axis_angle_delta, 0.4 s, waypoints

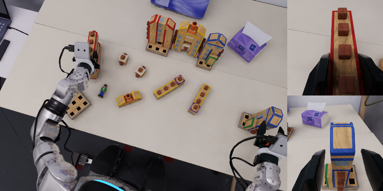R 408 -347 153, 96 3 -28, 3 -100 -1, 48. L 411 328 106, 81 32 -49, 37 -93 0, 31. Camera 137 -22 857, 26 12 -96, 43 -90 0

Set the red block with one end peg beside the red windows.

right position: 0.0 0.0 0.0; gripper: 5.0
left position: -0.2 0.4 -0.3; rotation: 0.23 0.54 0.81 0.6; gripper: 0.0
